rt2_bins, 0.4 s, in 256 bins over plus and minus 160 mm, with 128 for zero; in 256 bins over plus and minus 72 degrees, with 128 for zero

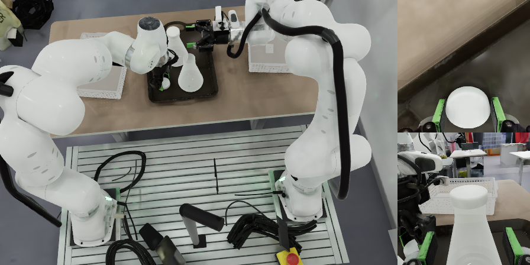R 573 -25 140, 4 100 0, 100 -4 0, 73. L 447 91 22, 0 1 -100, 86 -51 0, 52. Camera -268 0 1120, 40 -3 -92, -10 -99 -2

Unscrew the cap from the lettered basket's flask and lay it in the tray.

0 129 135 128 128 128 128 25 128 128 127 128 128 128 219
